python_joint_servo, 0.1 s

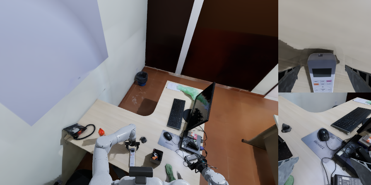R joints 6 50 -32 -120 51 6 34, 254 -400 218, 77 30 -56, 37 -93 1, 82. L joints 22 -71 14 -61 -176 48 73, 350 79 22, -40 -1 -92, 1 -100 1, 71. Camera -58 8 1298, 68 2 -73, 3 -100 0
right.servo_j([0.096, 0.878, -0.562, -2.102, 0.896, 0.097, 0.589])
right.gripper.move(0.082)
left.servo_j([0.384, -1.238, 0.240, -1.060, -3.073, 0.837, 1.282])
left.gripper.move(0.071)

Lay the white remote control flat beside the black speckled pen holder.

left.servo_j([0.338, -1.120, 0.159, -1.278, -3.067, 0.735, 1.365])
left.gripper.move(0.072)
